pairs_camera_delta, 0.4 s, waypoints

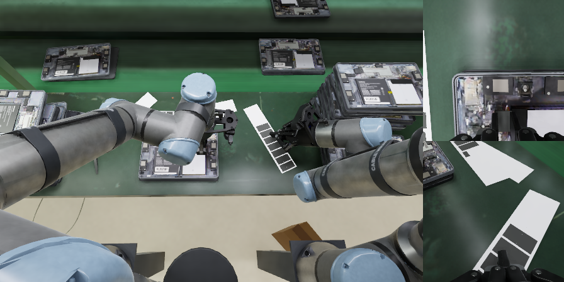R 212 -22 804, -59 -1 81, 50 -79 36, 0. L -31 12 788, -1 40 91, 1 91 -40, 16. Camera 761, 1 -41 -91

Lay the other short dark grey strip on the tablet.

R: position x=+3 y=-5 z=-16 rotation rx=-0.1 ry=+0.1 rz=+0.1 | L: position x=+0 y=+0 z=+1 rotation rx=-0.3 ry=+0.0 rz=+0.0 grip=+13
